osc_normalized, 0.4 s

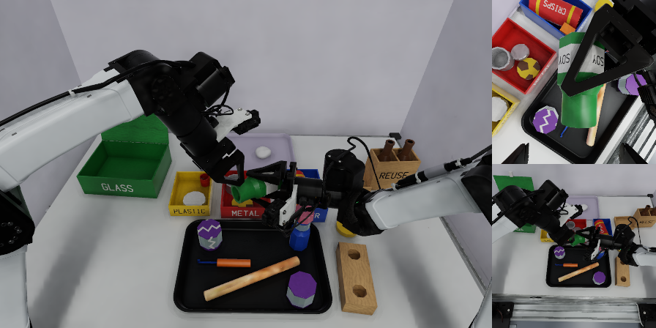R 301 -9 206, 22 97 -8, -18 -4 -98, 54. L 275 42 271, 18 -43 -89, -81 -57 11, 72. Camera -169 5 677, 75 0 -66, 1 -100 1

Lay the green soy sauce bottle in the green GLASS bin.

[0.010, 0.000, -0.001, 0.001, -0.006, -0.013, 0.72, 0.000, 0.004, -0.003, 0.003, 0.003, 0.000, -0.54]
